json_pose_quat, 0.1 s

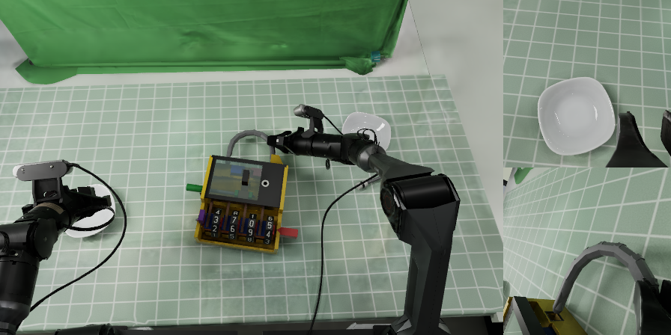R 475 -60 39, 39 77 -52, 32 -63 -70, 13. L 264 326 197, 64 8 -77, 12 -99 0, 26. Camera -1 -1 860, 44 0 -90, 0 -100 0
{"right": {"position": [0.475, -0.060, 0.039], "rotation": [0.423, -0.868, -0.061, -0.252], "gripper": 0.013}, "left": {"position": [0.264, 0.326, 0.197], "rotation": [0.019, -0.938, -0.059, -0.341], "gripper": 0.026}}

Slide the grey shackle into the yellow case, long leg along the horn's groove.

{"right": {"position": [0.469, -0.055, 0.041], "rotation": [0.426, -0.868, -0.071, -0.246], "gripper": 0.000}, "left": {"gripper": 0.027}}
